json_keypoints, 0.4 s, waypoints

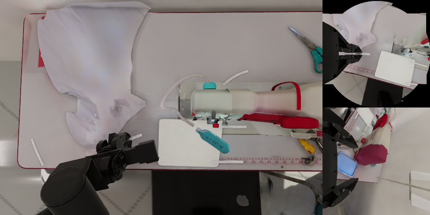R 262 -441 204, 74 32 -59, 38 -92 -2, 108. L 259 321 86, 22 -11 -97, -95 -26 -19, 9. Camera 301 194 850, 7 3 -100, 1 -100 -3
{"right": {"points": [173.4, -479.3, 275.7, 237.8, -382.0, 205.8, 286.4, -500.4, 202.9]}, "left": {"points": [231.9, 333.8, 202.7, 245.0, 317.1, 83.7, 272.5, 324.6, 89.3]}}

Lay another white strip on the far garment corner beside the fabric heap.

{"left": {"points": [254.0, 287.3, 187.4, 279.3, 268.8, 71.1, 298.4, 270.9, 76.7]}}
